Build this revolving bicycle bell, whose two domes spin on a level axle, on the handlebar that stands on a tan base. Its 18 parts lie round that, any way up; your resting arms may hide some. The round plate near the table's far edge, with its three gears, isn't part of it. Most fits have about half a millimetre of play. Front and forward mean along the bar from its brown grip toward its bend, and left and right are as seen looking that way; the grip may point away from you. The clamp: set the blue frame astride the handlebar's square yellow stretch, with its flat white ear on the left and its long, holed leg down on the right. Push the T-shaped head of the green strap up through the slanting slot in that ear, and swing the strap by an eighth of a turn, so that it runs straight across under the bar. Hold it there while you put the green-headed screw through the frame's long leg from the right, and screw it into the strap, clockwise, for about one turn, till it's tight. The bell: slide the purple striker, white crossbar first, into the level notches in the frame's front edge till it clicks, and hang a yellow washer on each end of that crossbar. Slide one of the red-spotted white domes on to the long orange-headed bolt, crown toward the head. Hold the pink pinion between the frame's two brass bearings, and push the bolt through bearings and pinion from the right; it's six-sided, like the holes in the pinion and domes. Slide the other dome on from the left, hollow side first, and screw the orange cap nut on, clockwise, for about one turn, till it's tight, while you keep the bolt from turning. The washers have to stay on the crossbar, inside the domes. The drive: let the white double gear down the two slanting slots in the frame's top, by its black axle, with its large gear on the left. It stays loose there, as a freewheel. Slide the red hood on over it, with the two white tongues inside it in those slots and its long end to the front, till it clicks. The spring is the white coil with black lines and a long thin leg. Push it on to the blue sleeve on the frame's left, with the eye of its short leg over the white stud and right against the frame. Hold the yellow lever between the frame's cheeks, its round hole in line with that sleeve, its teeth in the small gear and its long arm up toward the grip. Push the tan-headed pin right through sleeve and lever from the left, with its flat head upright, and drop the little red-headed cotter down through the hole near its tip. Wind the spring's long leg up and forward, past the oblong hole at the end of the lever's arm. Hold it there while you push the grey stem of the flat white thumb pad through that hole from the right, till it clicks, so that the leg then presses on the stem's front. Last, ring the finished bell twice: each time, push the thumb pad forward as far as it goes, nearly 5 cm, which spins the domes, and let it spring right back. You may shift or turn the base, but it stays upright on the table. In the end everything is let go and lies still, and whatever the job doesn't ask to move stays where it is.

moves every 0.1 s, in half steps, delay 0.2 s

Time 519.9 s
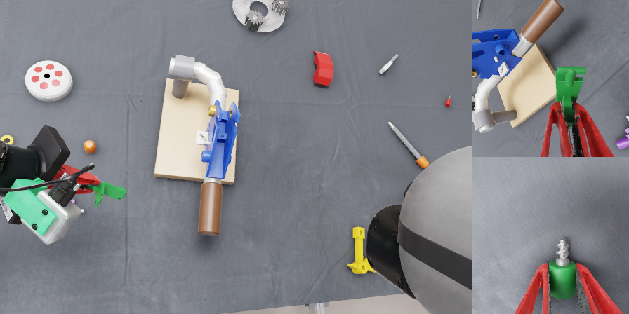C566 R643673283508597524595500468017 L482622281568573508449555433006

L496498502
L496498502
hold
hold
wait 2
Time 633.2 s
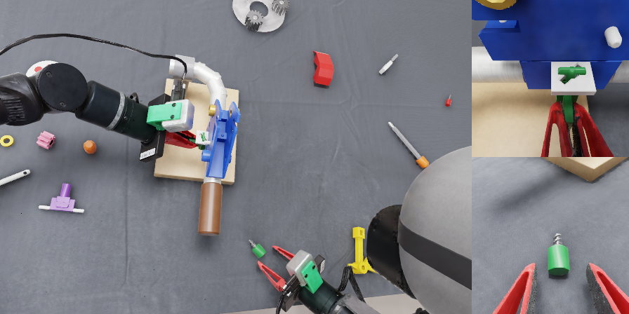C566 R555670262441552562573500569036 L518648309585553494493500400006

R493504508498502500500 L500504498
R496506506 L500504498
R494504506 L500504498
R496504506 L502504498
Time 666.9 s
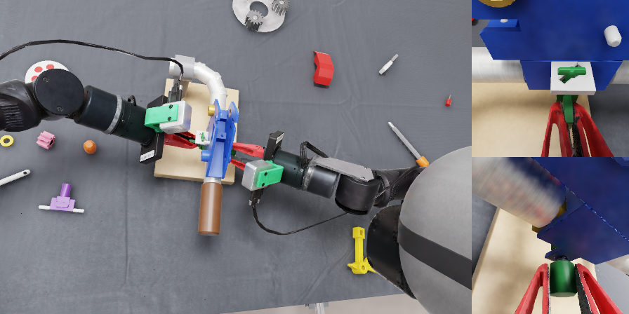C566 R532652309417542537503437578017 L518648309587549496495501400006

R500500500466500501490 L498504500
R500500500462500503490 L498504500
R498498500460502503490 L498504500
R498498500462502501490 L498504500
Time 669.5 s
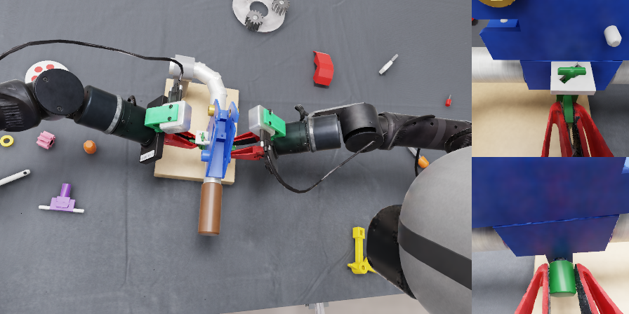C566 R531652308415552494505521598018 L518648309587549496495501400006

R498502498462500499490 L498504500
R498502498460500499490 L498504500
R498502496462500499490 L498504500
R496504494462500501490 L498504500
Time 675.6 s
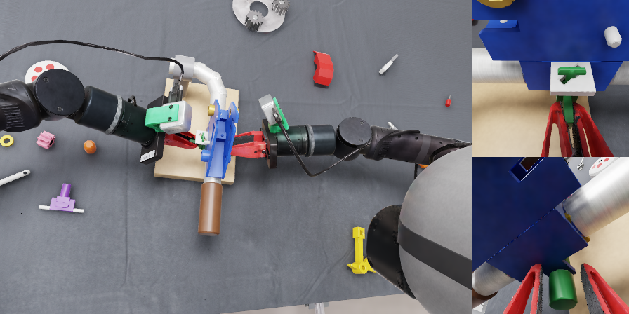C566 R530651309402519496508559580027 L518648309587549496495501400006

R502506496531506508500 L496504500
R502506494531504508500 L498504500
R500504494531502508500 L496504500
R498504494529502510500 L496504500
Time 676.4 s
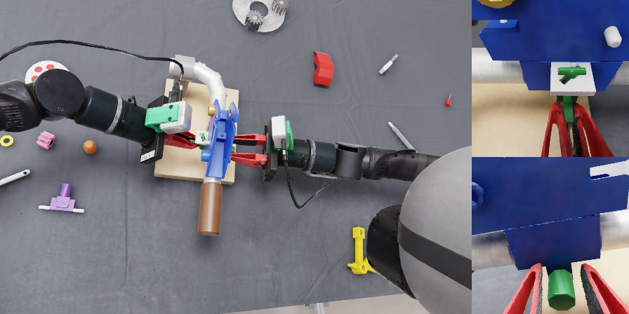C566 R530650309400505507507511599027 L518648309587549496495501400006

R496502496 L496504500
R496502496 L496504500
R496502498 L496504500
R496504498 L496504500
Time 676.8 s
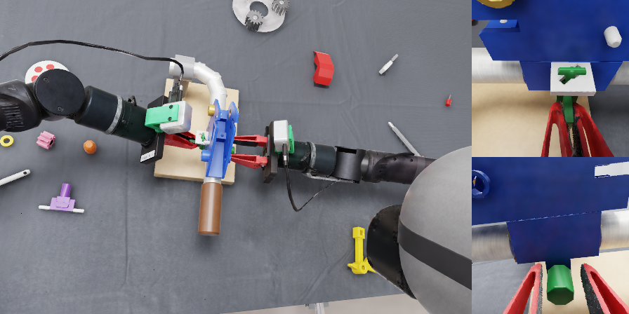C566 R530651309400504507508510599027 L518648309587549496495501400006

R496502496 L496504500
L496504500
L496504500
L498504500
L496504500
L496504500
L498504500
R500500500500500500472 L496504500
R500500500500500500472 L496504500
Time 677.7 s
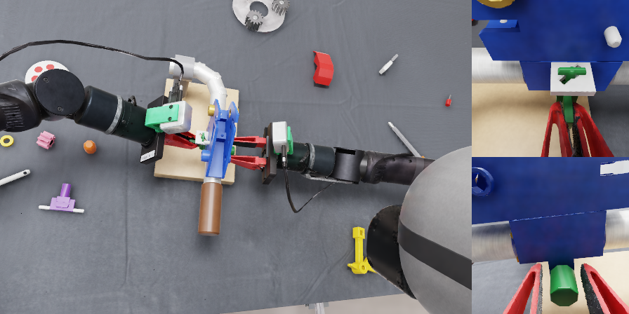C566 R530651308400504507508510599027 L518648309587549496495501400006

R500500500500500500483 L496504500
R500500500500498500483 L496504500
R500500500500498500483 L496504500
L496504500
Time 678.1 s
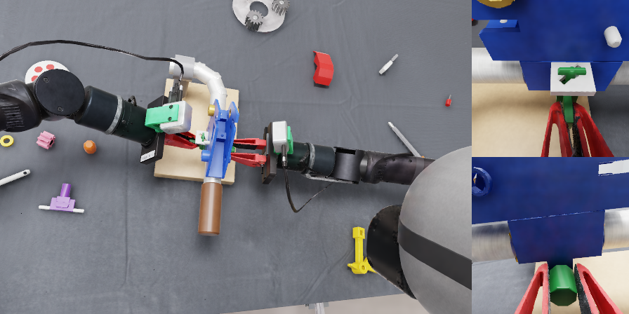C566 R530651308400504507508510599017 L519648309587549496495501400006

L496504500
L496504500
L496504500
L496504500
L496504500
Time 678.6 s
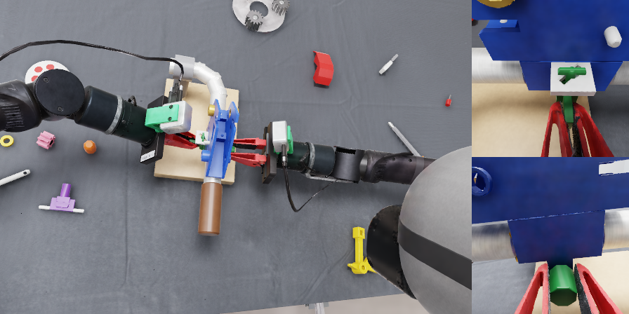C566 R530651308400504507507510599017 L519648309587549496495501400006

L496504500
L496504500
L496504500
L496504500
L496504500
L496504500
L496504500
R500500500462500503490 L496504500
R500500500423498506490 L496504500
R500502500413496508490 L496504500
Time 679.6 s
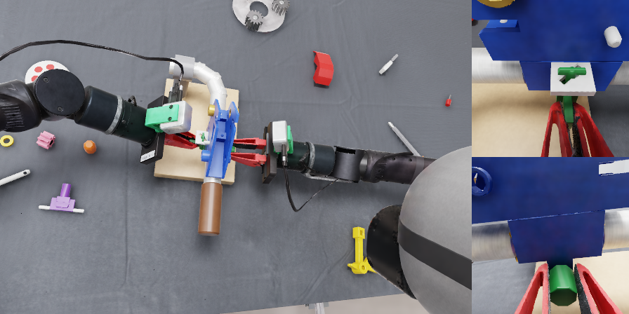C566 R530651308400504506507522597017 L519648309587549496495501400006

R500502500413496508490 L496504500
R500500500413496508490 L496504500
R500502498413496508490 L496504500
R500502498411496507490 L496504500
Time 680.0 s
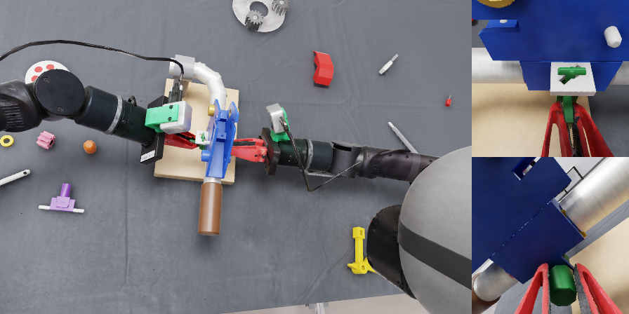C566 R530651309400502502503578562017 L519648309587549496495501400006

R500500498411496507490 L496504500
R500500496409496509490 L496504500
R500502496405496509490 L496504502
R500500496443498506490 L496504500
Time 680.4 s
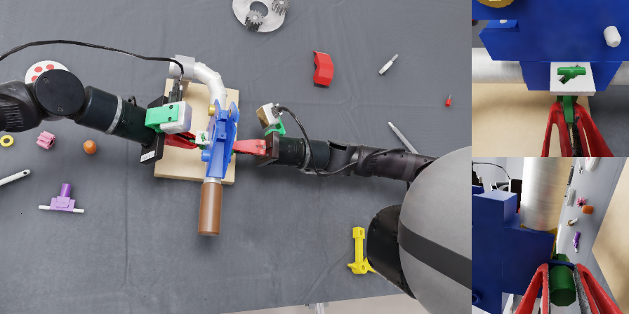C566 R530652309400498500498600502018 L519648309587549496495501400006

R500500494482500505490 L498504500
R500500494494500504490 L496504500
R500500494 L496504500
R500500494 L496504502
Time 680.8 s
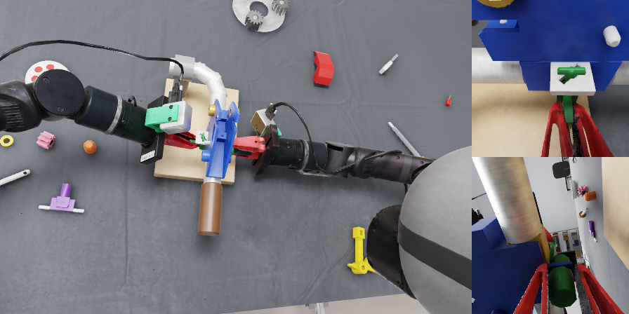C566 R530652309400496500496598479018 L519648309587549496495501400005

R500500494 L498504500
R500500494 L496504500
R500500496 L496504502
L498504500
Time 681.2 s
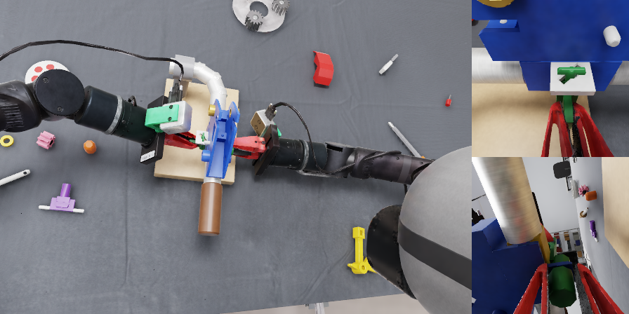C566 R530652309400495500495598478018 L519648309587549496495501400005

L496504500
L496504500
L496504500
L496504500
R500500500500500500514 L498504500
R500498502502500500508 L498504500
R500498502504500500505 L496504500
R497494514506500498500 L496504502
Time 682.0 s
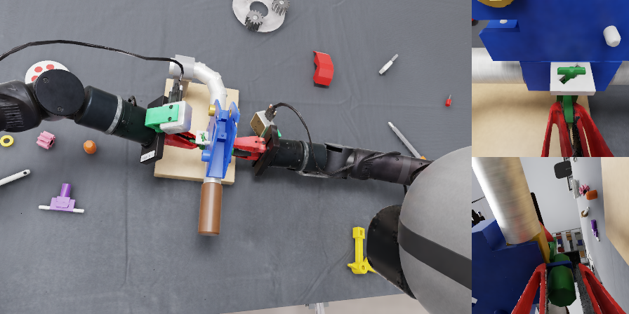C566 R530652307400494500494597475027 L519648309587549496495501400005

R503496514506500496500 L496504502
R507496513504502496500 L498504500
R513496515504502496500 L498504500
R515498513504502496500 L496504500
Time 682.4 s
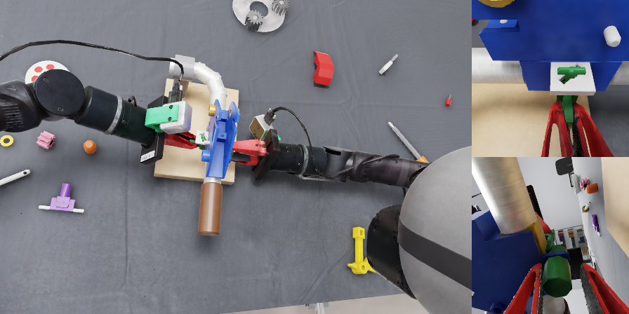C566 R530652307400493499493597475026 L519648309587549496495501400005

R515498517506502496500 L496504500
R513498517506502496500 L496504500
R513496517506502496500 L496504500
R515498517506504496500 L496504500
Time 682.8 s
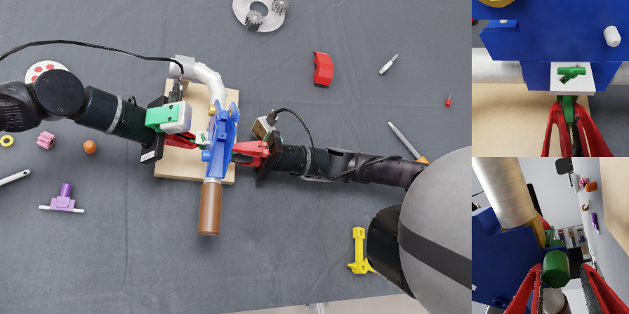C566 R531652306400493499494597475026 L519648309587549496495501400005

R513498517506504496500 L498504500
R513498517504502496500 L496504500
R511496519504502496500 L496504500
R511496519506502496500 L496504500
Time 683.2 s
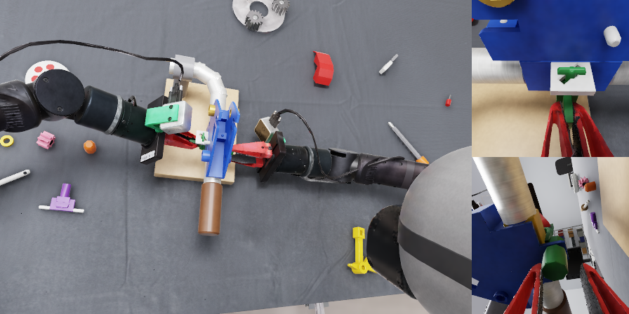C566 R533652306400493499494596475026 L519648309587549496495501400005

R511496519506502496500 L496504500
R511496519506502496500 L496504500
R509496519506504496500 L496504500
R509496519506504496500 L496504500
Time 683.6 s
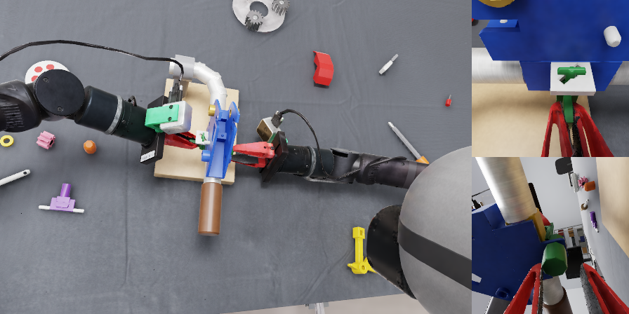C566 R534653306400493499494596475026 L519648309587549496495501400005

R509496517506502498500 L496504500
R511498519506502496500 L496504500
R511498519506502496500 L496504500
R510498521506504496500 L496504500
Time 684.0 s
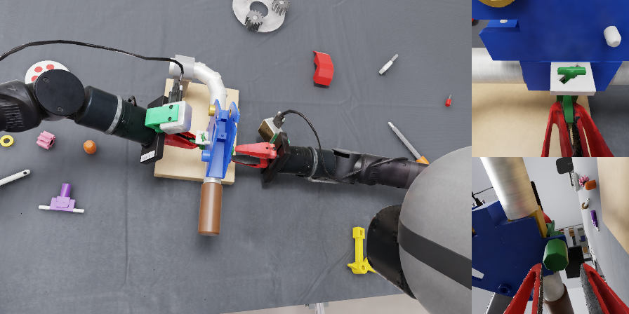C566 R535652306400492498493596475026 L519648309587549496495501400005

R511498519506504496500 L498504500
R509498519504502496500 L496504500
R508498521504502496500 L496504500
R505496518506504496500 L496504500
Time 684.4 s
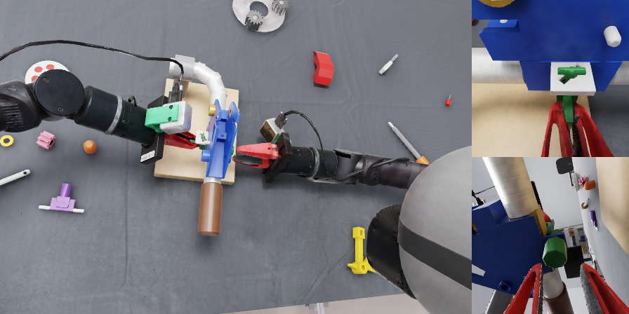C566 R536652306400492499493596474026 L519648309587549496495501400005

R505496520506504496500 L496504500
R505498520506504496500 L498504500
R505496520506502496500 L498504500
R503496516 L496504500
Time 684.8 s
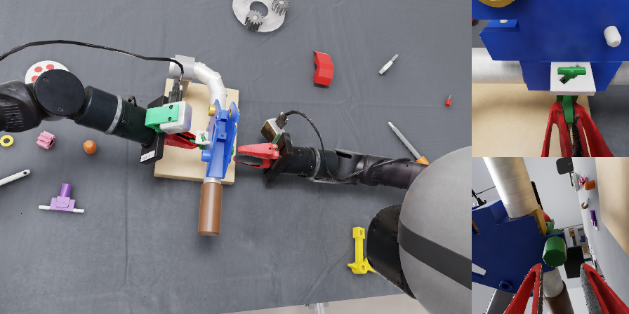C566 R536653306400492499493597475026 L519648309587549496495501400005

R501496512 L496504500
R502500506 L498504500
L496504500
L496504500
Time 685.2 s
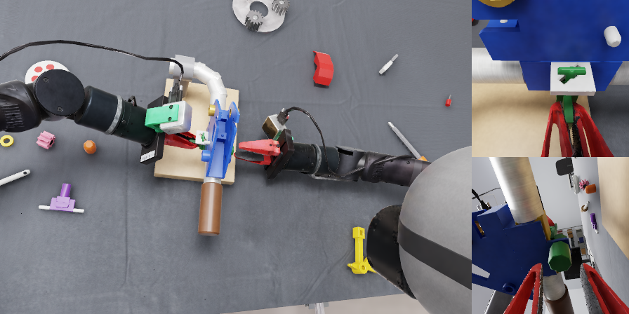C566 R537652307400493499494597476026 L519648309587549496495501400005

L496504500
L496504500
L496504500
L500500500500500500514
L504496498500502500508
L504494498
L502484502
L492482505
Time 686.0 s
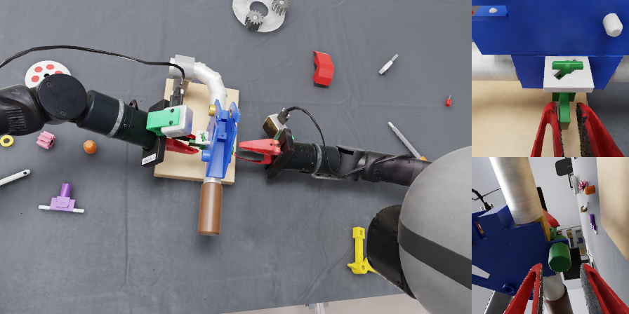C566 R537652308400494499494597477026 L519650308587549496495501400014

L486480505
L483476507
L483476507
L485476507
L485478507
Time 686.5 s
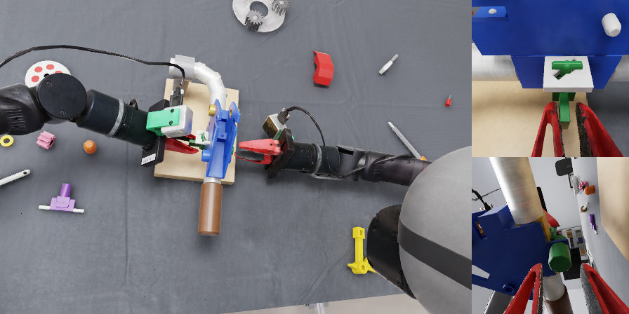C566 R537652308400494499494597477026 L518649308587550496494501400013

L485476507
L485476507
L485476507
L485476507
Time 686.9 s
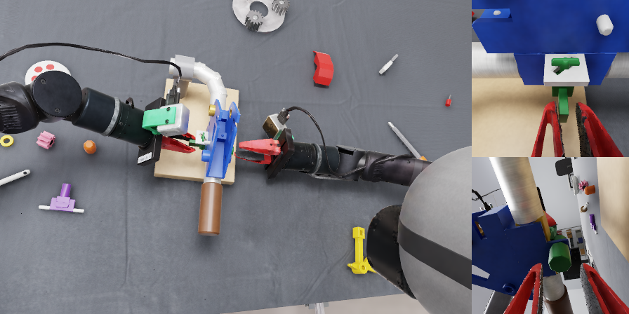C566 R537652308400494499494597477026 L517649308587549496494501400013

L487478507
L489478507
L490478505
L487478507
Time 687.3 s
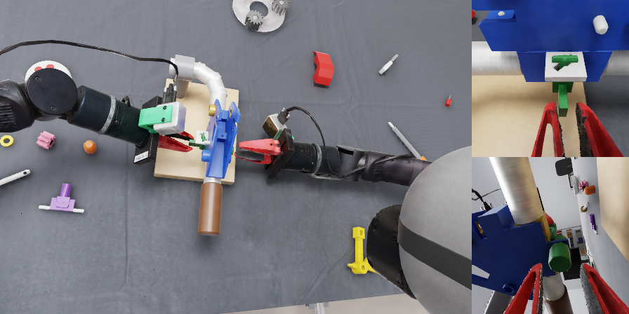C566 R537652308400494499494597477026 L516648308587549496494501400013

L487478507
L489478507
L487478507
L487478507
